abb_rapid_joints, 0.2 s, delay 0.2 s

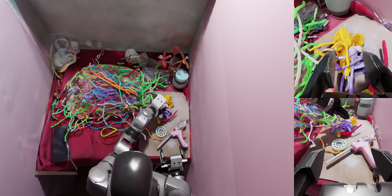R joints 51 -17 13 -42 7 -3 3, 160 -138 95, 92 18 -33, 19 -98 -1, 80. L joints -57 -10 -14 31 6 54 -12, 388 -92 57, 57 -49 -65, -65 -76 1, 44. Camera 42 -20 1108, 34 1 -94, 5 -100 1
T_ROB_R: MoveAbsJ [51.2,-17.1,13.0,-42.0,7.0,-3.0,3.1], vmax, fine, tool0;
T_ROB_R: g_MoveTo 79.8;
T_ROB_L: MoveAbsJ [-56.5,-10.3,-14.0,31.3,5.9,53.9,-11.8], vmax, fine, tool0;
T_ROB_L: g_MoveTo 44.4;

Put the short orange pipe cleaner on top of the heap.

T_ROB_L: MoveAbsJ [-57.9,-2.8,-23.7,14.8,5.0,69.3,-24.8], vmax, fine, tool0;
T_ROB_L: g_MoveTo 50.2;
